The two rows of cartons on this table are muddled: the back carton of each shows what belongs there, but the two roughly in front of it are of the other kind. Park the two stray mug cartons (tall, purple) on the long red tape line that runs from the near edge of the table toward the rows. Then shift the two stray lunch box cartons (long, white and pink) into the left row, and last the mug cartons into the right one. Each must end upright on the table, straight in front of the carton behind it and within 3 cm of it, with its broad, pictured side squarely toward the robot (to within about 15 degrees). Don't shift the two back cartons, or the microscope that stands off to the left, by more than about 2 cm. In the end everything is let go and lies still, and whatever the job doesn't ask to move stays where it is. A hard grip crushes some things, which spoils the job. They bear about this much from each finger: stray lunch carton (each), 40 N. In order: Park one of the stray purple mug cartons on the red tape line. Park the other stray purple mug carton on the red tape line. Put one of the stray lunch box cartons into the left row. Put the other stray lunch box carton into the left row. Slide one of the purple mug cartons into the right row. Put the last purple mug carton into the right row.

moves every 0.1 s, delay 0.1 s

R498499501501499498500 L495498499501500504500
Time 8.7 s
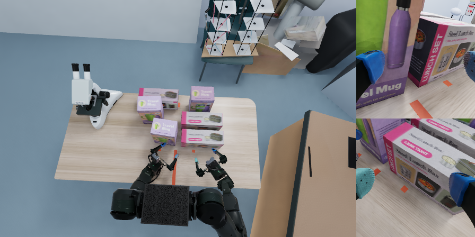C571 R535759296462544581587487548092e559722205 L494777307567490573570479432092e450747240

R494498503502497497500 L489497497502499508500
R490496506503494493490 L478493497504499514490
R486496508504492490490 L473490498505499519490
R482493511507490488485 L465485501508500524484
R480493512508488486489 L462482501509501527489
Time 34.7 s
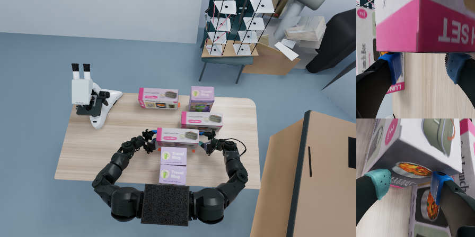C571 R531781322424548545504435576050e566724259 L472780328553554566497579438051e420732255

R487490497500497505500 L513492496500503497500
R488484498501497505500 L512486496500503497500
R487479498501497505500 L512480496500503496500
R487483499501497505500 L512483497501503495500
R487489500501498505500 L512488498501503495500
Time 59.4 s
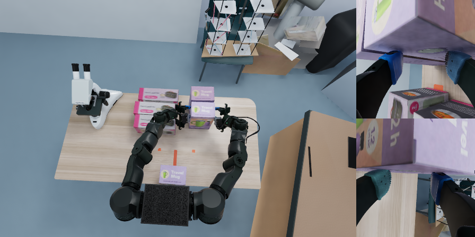C571 R553762353449558564503427569050e560712277 L520759357568549554499575433050e463718288

R512494498 L487495496
R508495499 L490497497
R504497501 L498497499
L502498500
L503499500
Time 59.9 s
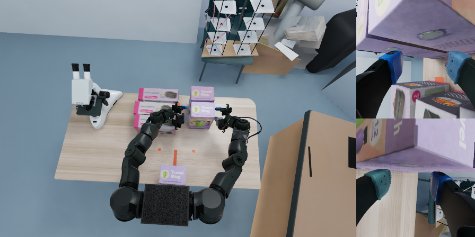C571 R554761353448557563502427568050e560712278 L515759356567550555498575434050e456721287

L503499500
L502499500
hold
hold
R503500492 L497499493
R505499484 L493498486
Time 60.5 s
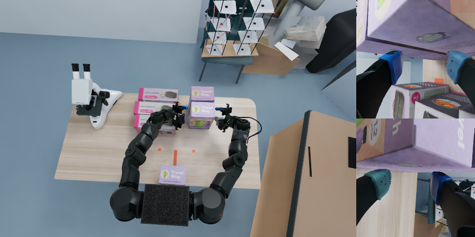C571 R554760353449557564501426567050e563712274 L517758355568549554498575434050e452723285

R506501467 L484499473
R502501456500499502500 L478499464
R492500443500498503500 L473497450
R485500436 L471495442501502499500
R476500432500497501500 L468495439
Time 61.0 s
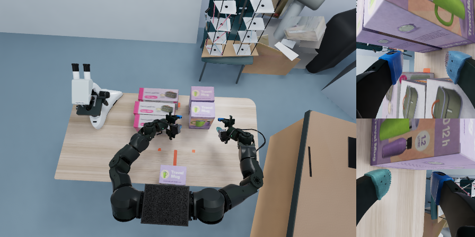C571 R555759334449556565504426567050e577710255 L506757339568549555499575434050e435729274

R472499434501497502500 L468496439
R469499435500497502500 L468495439500502501500e454479456
R470499436499498502500 L468496439e457468457
R470498436499498502500 L468498439
R470500435498498502500 L469500437499502501500
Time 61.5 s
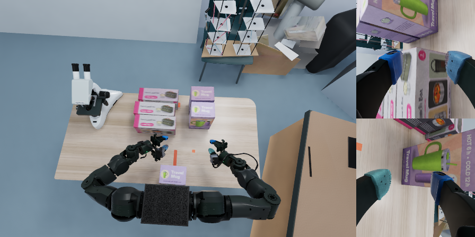C571 R541757301446552567505423563050e585693238 L486755306568549554497576435050e410717251

R471499436498498502500 L469500438
R472499436498498503500 L469501437499502502500
R476499444498499503500 L473503443499502502500
R480499452498500502500 L477503449498502502500
R486499466 L483503464
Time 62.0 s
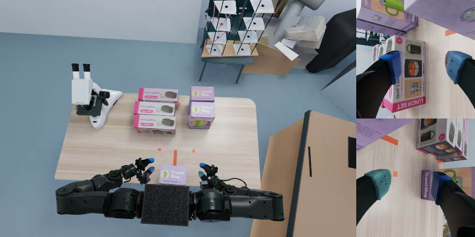C571 R529756275444550566504422562050e585685238 L472754282568548555496578437050e401693243

R490500475497501502500 L488503473498502501500
R495500488 L494501487
R498500495 L497502494
hold
hold
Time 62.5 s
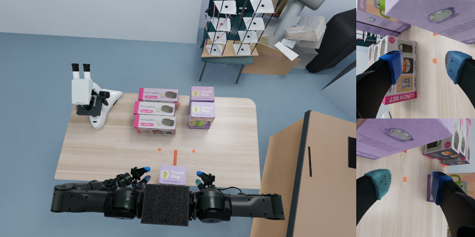C571 R525756267443550565505423564050e585688237 L468755273569549553495576436050e401688244

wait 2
R491504500 L508503499
R483508501 L516506498
R475508502 L525509498
R472509501 L529509499
R474505505 L527505501
R479503508 L523502503
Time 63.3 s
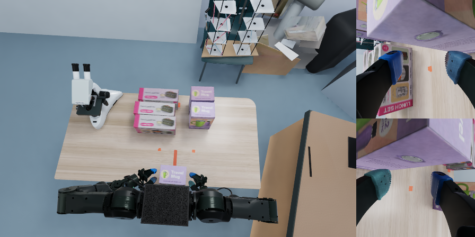C571 R516761266444552564505425566050e584697234 L477759272569550552494576435050e401696242

R483496506502498503500 L518495501501501497500
R484490502503496506500 L515489498501502494500
R486487500502495506500 L512487495501503495500
R487485500502495505500 L511485496501503495500
R488479499502496505500 L510480496501504495500
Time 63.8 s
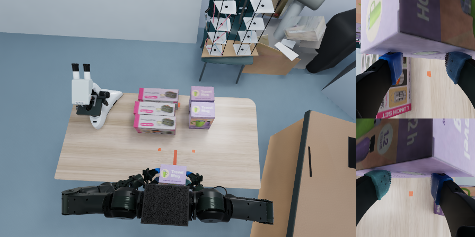C571 R512761267444553564504425566050e583702232 L481760272568551553494575434050e401701241

R488474500503496505500 L510475496501503495500
R488479500503497506500 L510480496501503495500
R488486500503497506500 L510486495501503495500
R489488500503497506500 L510489495501504495500
R489488501503497505500 L511489496501503495500
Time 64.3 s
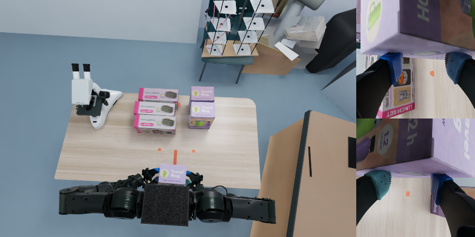C571 R512758267444553564504425566050e584699233 L481756272568551553494575435050e401698242

R489488501503496505500 L511490495501503495500
R488489500503496506500 L510490495501503495500
R488489499503496506500e499502495 L510490496501503495500
R488489499503497506500 L510490496501503495500
R488489500503497505500 L510490496501504495500
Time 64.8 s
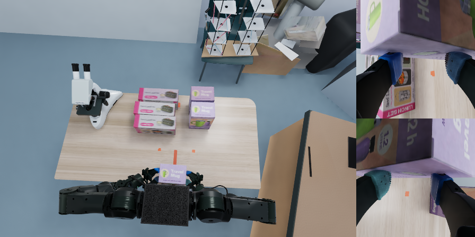C571 R512757268444553564504425566050e584699233 L481756272568551553494576435050e401698242

R488489500503496505500 L510490496501504495500
R488489501503496506500 L510490495501503495500
R488489501503497506500 L510490495501503495500
R488489500503497506500 L510490496501503495500
R488489500503497506500 L511489496502503495500
R489489501503496506500 L511490495501504494500
R489488500503496506500 L511489496501504494500
